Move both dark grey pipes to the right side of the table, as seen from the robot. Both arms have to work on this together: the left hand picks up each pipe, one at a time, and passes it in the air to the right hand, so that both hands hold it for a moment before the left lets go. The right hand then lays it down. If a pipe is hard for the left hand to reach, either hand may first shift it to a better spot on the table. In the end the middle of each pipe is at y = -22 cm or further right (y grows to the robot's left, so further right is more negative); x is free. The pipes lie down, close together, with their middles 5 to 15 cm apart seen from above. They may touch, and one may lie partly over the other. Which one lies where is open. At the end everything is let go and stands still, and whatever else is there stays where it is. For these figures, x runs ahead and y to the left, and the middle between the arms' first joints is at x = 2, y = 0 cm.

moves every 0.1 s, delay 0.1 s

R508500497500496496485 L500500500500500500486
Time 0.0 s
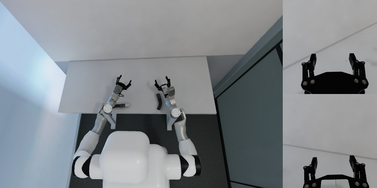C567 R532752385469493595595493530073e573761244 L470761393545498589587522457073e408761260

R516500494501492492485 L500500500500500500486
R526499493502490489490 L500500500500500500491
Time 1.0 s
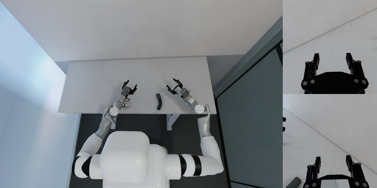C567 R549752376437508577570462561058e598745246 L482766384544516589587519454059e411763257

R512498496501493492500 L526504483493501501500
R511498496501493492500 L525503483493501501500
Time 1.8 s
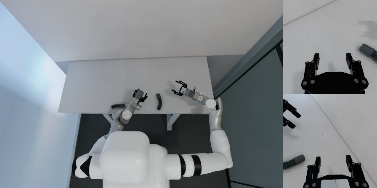C567 R555752370423525559540447575058e606736253 L501772369541541582586513451059e424766257

R503501493501490490500 L527506481491500502500
R503499495502492492500 L525503484492500501500
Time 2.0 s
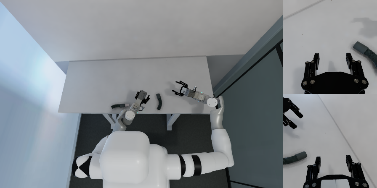C567 R555752369421530554532445577058e607734254 L505773365539546579586512450059e429767257

R502499495502492492500 L525504484492500501500
R500501493501490490500 L527507481489500502500e526499506
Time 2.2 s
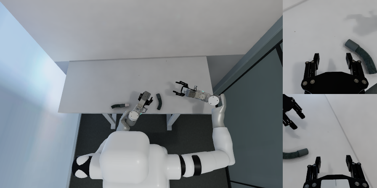C567 R556752368420534549524442578058e608732256 L510774362539551577586510450059e434767257

R501499496501492491500 L525506483491500502500e520498507
R499499495501492491500e508483510 L524503486492500502500
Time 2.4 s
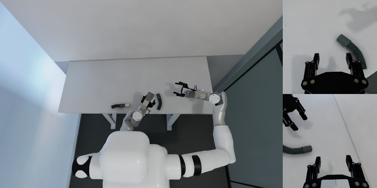C567 R555752366419539544514441579058e609730259 L515776358537558572586508449059e439767257

R498500493501491491500e508480511 L524506484490500502500
R499500494501492492500 L523504486491500501500
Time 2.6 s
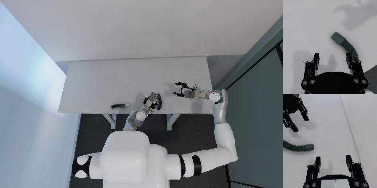C567 R555752365419544539506440580058e610728260 L519777355536563569586507449059e444766258

R497500495501493493500 L518505488492500501500e495494530
R497499496501493493500 L511504494494500504500
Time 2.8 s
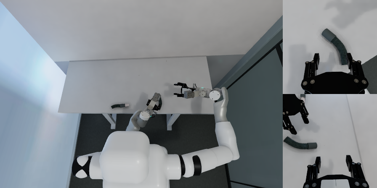C567 R555752364420549535498439580058e611725262 L524778351536568564586502449059e447765261

R496499496501494494500e505485508 L509503496495500503500
R496499498501495496500e506482506 L510501495496501502500
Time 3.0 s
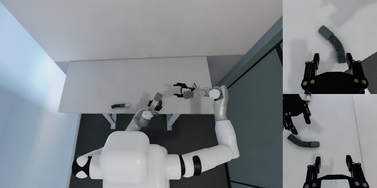C567 R554752363421552531491439579058e611724264 L526780349534572561586502449059e446764266

R499501497500496496500 L508501496497500502500e503496512
R499500499500498498500 L505500499
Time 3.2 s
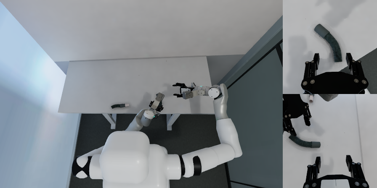C567 R553752362421554529487439578058e612721265 L528780348533574558586502449059e448763268

R499500498500498497500 L504501499498500500500
R498500497500497496500e503488504 L505502497496500500500
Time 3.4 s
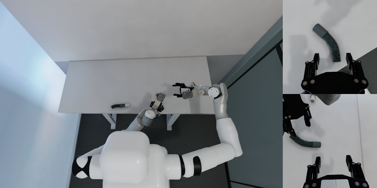C567 R553752362422556528485440578058e612720266 L529780348533575558586502449059e448763270

R496499497500496496500e504486505 L506502496496500501500e504496508
R498500497501496496500 L506502497497500501500e503496510
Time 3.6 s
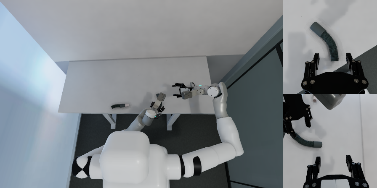C567 R552752361423558526481440578058e613718266 L530781347532577555586500449059e449762270

R498500498501497498500 L504501499498500501500
hold
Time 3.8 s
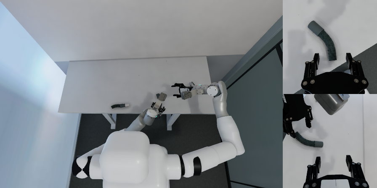C567 R552752361423559524478440577058e613717267 L531781346532578553586500449059e450762272

Re501495501 Le498499505
Re501495501 Le497499505
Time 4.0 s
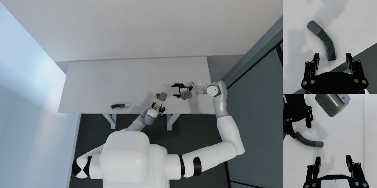C567 R552752361423560524477440577058e613717267 L531781346532579553586500449059e451762272

L498500502
hold
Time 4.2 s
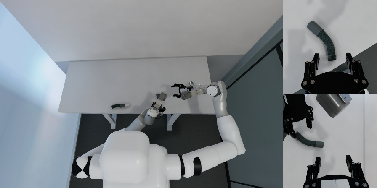C567 R552752361423560524477440577058e613716267 L531781346532579553586500449059e450761273

hold
hold
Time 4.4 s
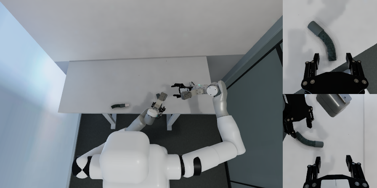C567 R552752361423560524477440577058e613716267 L531781346532579553586500449059e450761273

hold
hold
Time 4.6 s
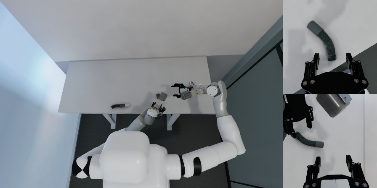C567 R552752361423560524477440577058e613716267 L531781346532579553586500449059e450761273

hold
hold
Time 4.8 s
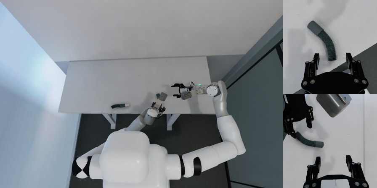C567 R552752361423560524477440577058e613716267 L531781346532579553586500449059e450761273

L502506503504495498500
L503511506509489496500
L503518504507491497500
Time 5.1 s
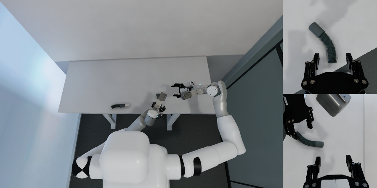C567 R552752361423560524477440577058e613715267 L531782348530575559589500454059e448762273

L503521501504495498500e488500505
L501513501502498500500e491498508
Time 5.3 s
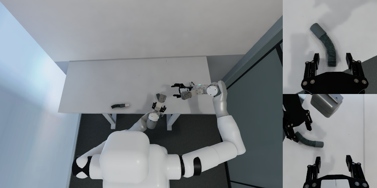C567 R552752361423560524477440577058e613715267 L532786348529572564592499460059e446762273

L500510503
L501509503
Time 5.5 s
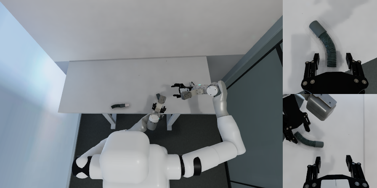C567 R552752361423560524477440577058e613715267 L532788349528571565592500461059e444762274

L500509502
L500507502500500500490
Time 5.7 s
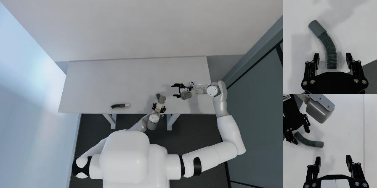C567 R552752361423560524477440577058e613715267 L532790349528571565592500461059e444762275

L501507502500500500490
L501507502500500500494
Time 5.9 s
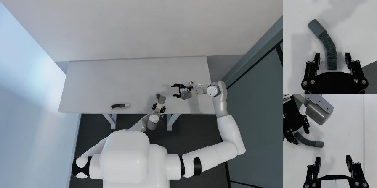C567 R552752361423560524477440577058e613715267 L532792350528571565592500461053e444762275

L501506502500500500491
L500507502500500500492
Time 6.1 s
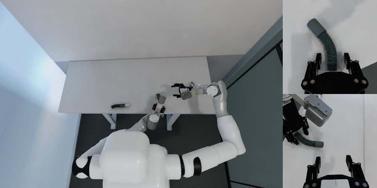C567 R552752361423560524477440577058e613715267 L533793350528571565592500461049e444761275

L500505501500500500495e495498507
L500503501500500500467e495497507
